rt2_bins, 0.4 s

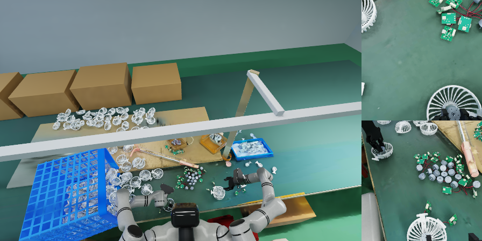R 353 -316 147, 16 56 -82, 96 -28 0, 61. L 262 118 42, 17 -8 -98, -42 -91 0, 23. Camera -86 5 1393, 66 -1 -75, -4 -100 -3

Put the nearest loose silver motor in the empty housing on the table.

0 128 128 128 128 128 128 0 129 127 123 128 128 128 113
